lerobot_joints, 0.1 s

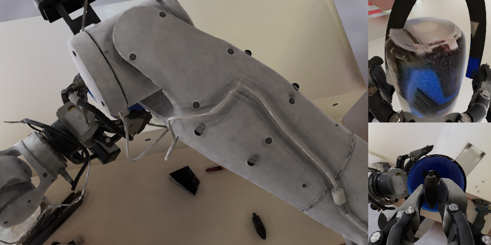R joints 31 -99 -2 -55 16 26 72, 494 164 382, 38 31 -87, 64 -77 0, 19. L joints 147 46 -110 -109 167 -6 -61, 511 157 289, 76 -65 7, 65 76 0, 116. Camera 210 25 950, 35 4 -94, 11 -99 0
{"right_j1.pos": 31.0, "right_j2.pos": -99.2, "right_j3.pos": -2.0, "right_j4.pos": -55.4, "right_j5.pos": 16.2, "right_j6.pos": 26.3, "right_j7.pos": 71.6, "right_grip.pos": 16, "left_j1.pos": 146.6, "left_j2.pos": 45.6, "left_j3.pos": -110.0, "left_j4.pos": -109.0, "left_j5.pos": 167.0, "left_j6.pos": -6.4, "left_j7.pos": -61.3, "left_grip.pos": 97}

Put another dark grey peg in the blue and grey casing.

{"right_j1.pos": 31.0, "right_j2.pos": -99.0, "right_j3.pos": -2.1, "right_j4.pos": -56.0, "right_j5.pos": 16.1, "right_j6.pos": 26.6, "right_j7.pos": 71.2, "right_grip.pos": 37, "left_j1.pos": 146.6, "left_j2.pos": 45.6, "left_j3.pos": -110.0, "left_j4.pos": -109.0, "left_j5.pos": 167.0, "left_j6.pos": -6.4, "left_j7.pos": -61.3, "left_grip.pos": 64}
